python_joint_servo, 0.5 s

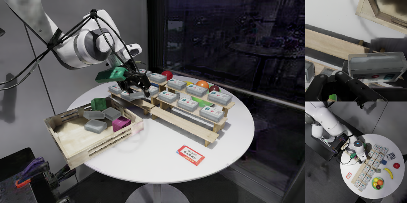R joints 36 12 -34 -134 -18 164 6, 602 14 121, 35 -18 -92, -23 93 -27, 77. Camera 200 -490 453, 60 64 -49, 73 -69 -1
arm.servo_j([0.631, 0.205, -0.589, -2.338, -0.318, 2.858, 0.111])
arm.gripper.move(0.077)

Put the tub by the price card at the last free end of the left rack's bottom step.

arm.servo_j([0.107, 0.249, -0.004, -2.451, 0.103, 3.275, -0.060])
arm.gripper.move(0.037)
